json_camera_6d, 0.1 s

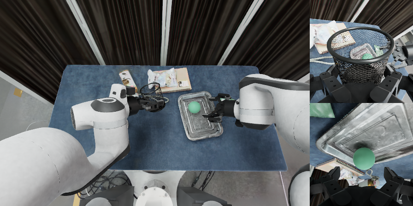R 256 20 812, -60 -3 80, -46 83 -31, 85. L -3 -10 711, 73 -17 66, 68 19 -71, 82. Camera 854, -2 -38 -92
{"right": {"position": [0.256, 0.020, 0.812], "rotation": [0.655, 0.554, 0.514, -0.462, 0.832, -0.309], "gripper": 0.085}, "left": {"position": [-0.003, -0.010, 0.711], "rotation": [0.001, -0.967, -0.257, 0.680, 0.189, -0.708], "gripper": 0.082}}

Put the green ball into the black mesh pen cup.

{"right": {"position": [0.253, 0.024, 0.821], "rotation": [0.653, 0.567, 0.502, -0.462, 0.823, -0.330], "gripper": 0.085}, "left": {"position": [-0.004, -0.015, 0.710], "rotation": [-0.007, -0.957, -0.290, 0.663, 0.213, -0.718], "gripper": 0.043}}
